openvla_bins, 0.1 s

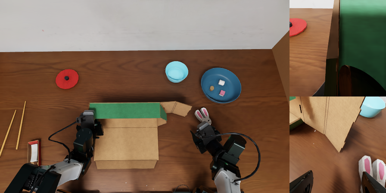R 228 142 823, -37 -51 77, 83 -56 3, 55. L -230 84 852, -3 -70 71, 100 -2 2, 9. Camera 896, 1 -41 -91

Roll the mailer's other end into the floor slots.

130 131 133 124 121 132 154 128 128 128 128 128 128 0
